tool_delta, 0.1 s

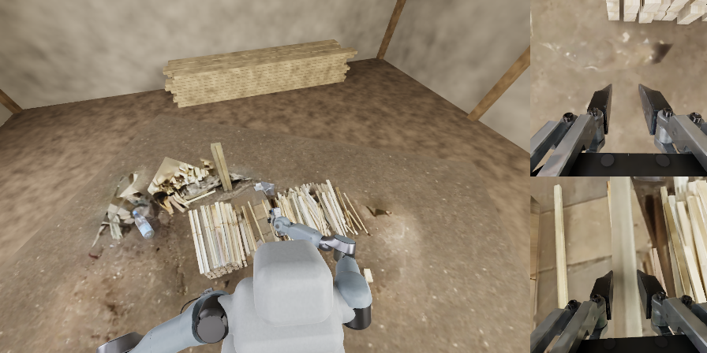R 3 1321 679, -21 80 56, 97 10 22, 26. L -339 1361 187, -15 91 39, 93 0 36, 29. Camera 1472, -2 78 63, 100 3 0

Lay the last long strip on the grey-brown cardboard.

R513477520502500497474 L500500500500500500501
